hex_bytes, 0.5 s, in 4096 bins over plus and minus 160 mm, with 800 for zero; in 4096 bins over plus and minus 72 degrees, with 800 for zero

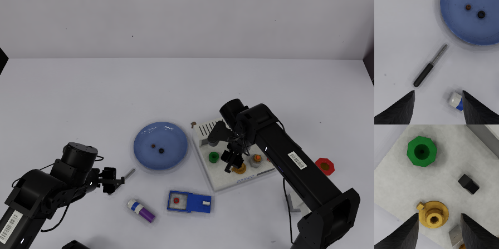R 146 756 351, -3 99 12, 51 -9 86, 41. L -230 685 252, 11 88 46, 99 -9 -8, 48. Camera 877, 0 85 52, 100 1 0

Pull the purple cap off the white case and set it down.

B962E28B17B694D81A86F6398FCA3D89A6875466F5
